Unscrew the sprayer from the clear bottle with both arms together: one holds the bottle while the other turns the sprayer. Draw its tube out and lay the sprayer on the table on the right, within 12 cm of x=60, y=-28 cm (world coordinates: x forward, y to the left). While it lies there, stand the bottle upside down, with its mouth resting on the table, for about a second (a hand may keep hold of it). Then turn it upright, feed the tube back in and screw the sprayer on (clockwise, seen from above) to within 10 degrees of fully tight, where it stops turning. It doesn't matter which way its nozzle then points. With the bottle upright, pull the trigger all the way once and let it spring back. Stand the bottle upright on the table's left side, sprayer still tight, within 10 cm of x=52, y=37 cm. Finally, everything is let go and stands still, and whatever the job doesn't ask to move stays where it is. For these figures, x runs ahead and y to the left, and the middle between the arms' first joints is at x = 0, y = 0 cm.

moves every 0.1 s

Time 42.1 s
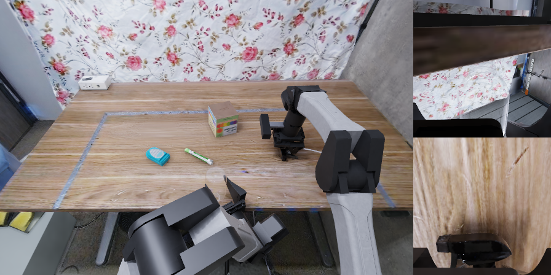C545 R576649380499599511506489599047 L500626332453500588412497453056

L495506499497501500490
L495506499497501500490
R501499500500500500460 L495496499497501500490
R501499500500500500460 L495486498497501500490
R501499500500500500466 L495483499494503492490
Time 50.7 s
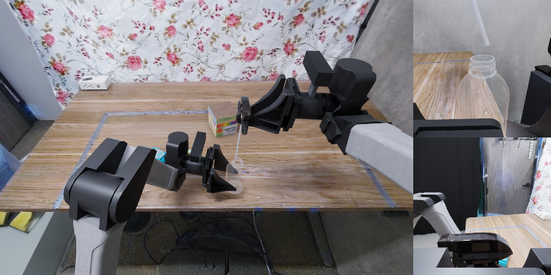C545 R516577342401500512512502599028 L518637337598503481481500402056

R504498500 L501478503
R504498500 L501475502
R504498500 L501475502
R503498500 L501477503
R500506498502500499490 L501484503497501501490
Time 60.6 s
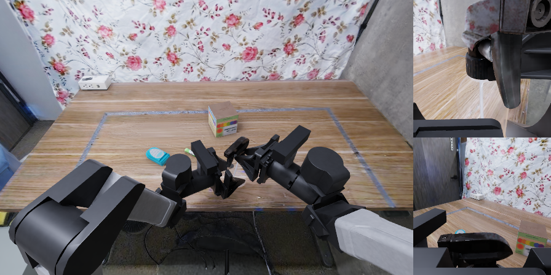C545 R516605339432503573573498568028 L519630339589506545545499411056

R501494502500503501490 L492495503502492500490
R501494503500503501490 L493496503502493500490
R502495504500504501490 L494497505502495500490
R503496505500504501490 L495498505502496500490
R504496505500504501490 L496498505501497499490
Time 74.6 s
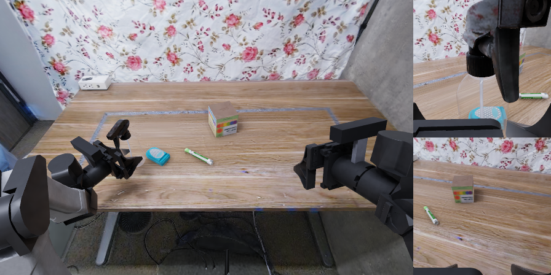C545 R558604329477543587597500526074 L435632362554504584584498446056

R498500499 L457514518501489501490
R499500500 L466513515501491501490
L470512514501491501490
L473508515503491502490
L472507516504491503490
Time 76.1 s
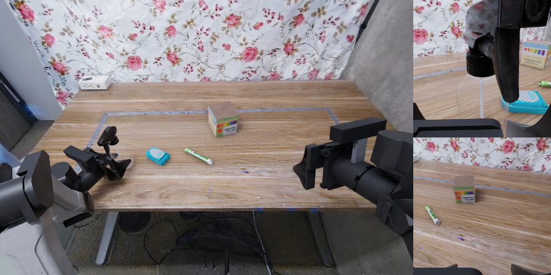C545 R557604329476543587596500526074 L421644368545503589590500455056

L490507504499495500490
L491507504498495499490
L491508504498496499490
L491508504498495499490
L492507503498496499490
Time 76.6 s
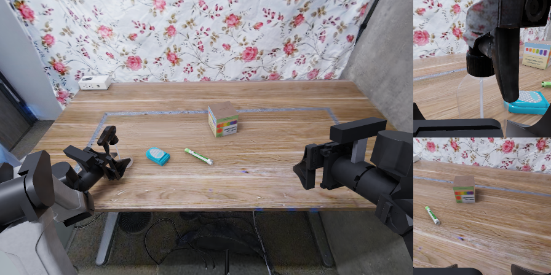C545 R557604329476543587596500526074 L420644369544503590590501456056

L493507501497496499490
L495507500497497499490
L496507499497498499490
L498507499497499499490
L499507498
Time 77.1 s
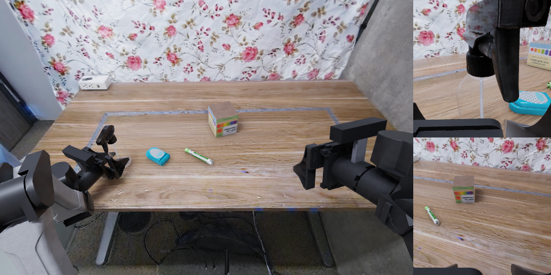C545 R558604329476543587597500526074 L419644369541502591591502459056

L500507498
L501507498497500499490
L501507498
L501507498
L501506498
L501506498
L501506498
L501506498
L501503498498500499519
L501500498498500499519
L501500498498500499519
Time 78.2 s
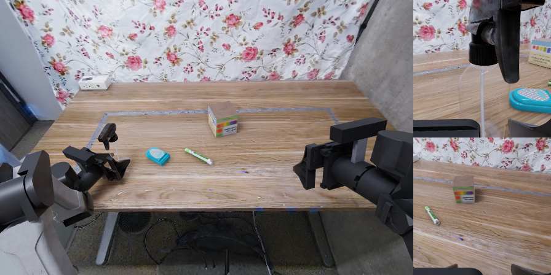C545 R558604329476543587597500526074 L418647369540506592592498460074

L502494499
L500485491505502502500
L496480483506503503500
L492478472507503503500
L492471467509505504500
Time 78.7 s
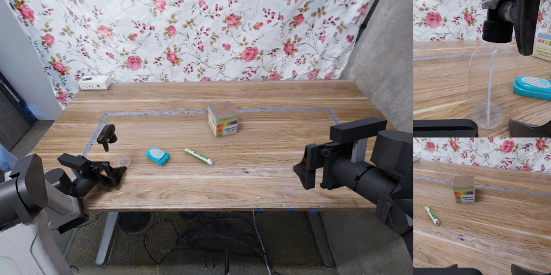C545 R558604329476543587597500526074 L414650363536510593593494464074

L492461463505505506500
L494451462501506507500
L497438469495508510500
L501429476492510513500
L508447485494510510500
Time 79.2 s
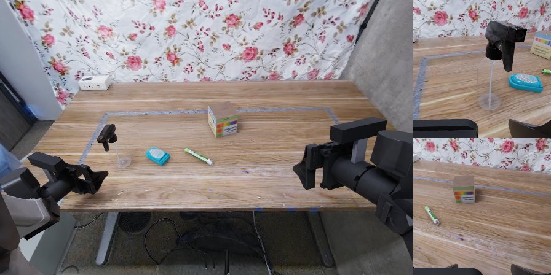C545 R558604329476543587597500526074 L406636350534522591594497466074

L511469491497509506500
L514491493498507501500
L513493495501506500500
L508484501506505503500
L505479505508505504500
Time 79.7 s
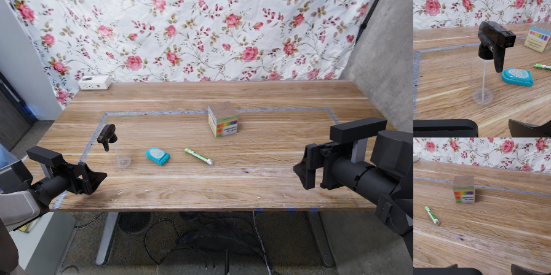C545 R558604329476543587597500526074 L408636347537530588593494463074

L505479505508504504500
L504479505508504504500
L501481505507502504500
L499486504506501504500
L498492504504500503500
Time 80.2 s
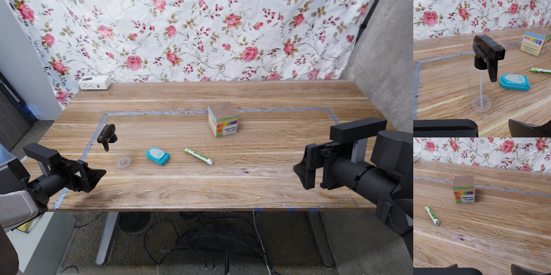C545 R558604329476543587597500526074 L409631348539526588592499460074

L499497502
hold
hold
L501502499
L501502499
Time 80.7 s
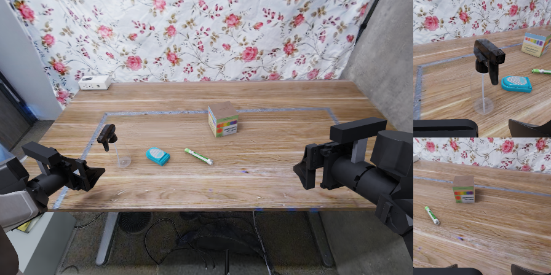C545 R558604329476543587597500526074 L408630348539524589592501460074

L501502499
L501502499
hold
hold
hold
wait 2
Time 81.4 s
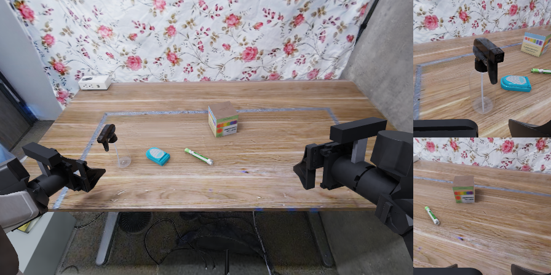C545 R558604329476543587597500526074 L409631348539525589591501460074

hold
hold
hold
hold
hold
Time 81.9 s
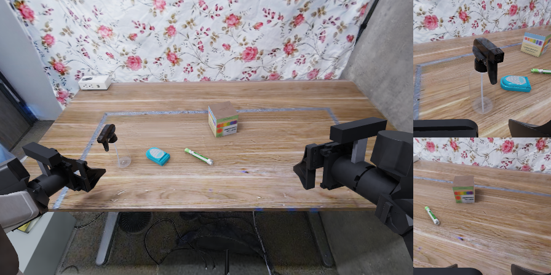C545 R558604329476543587597500526074 L409631348539525589591500460074

hold
hold
hold
hold
hold
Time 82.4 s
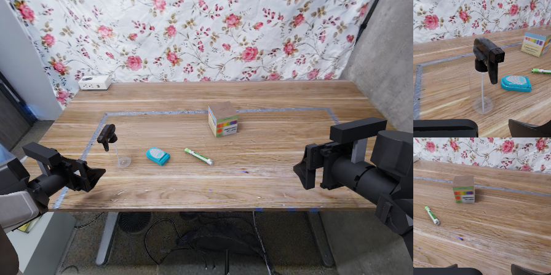C545 R558604329476543587597500526074 L409631348539525589592500460074

done
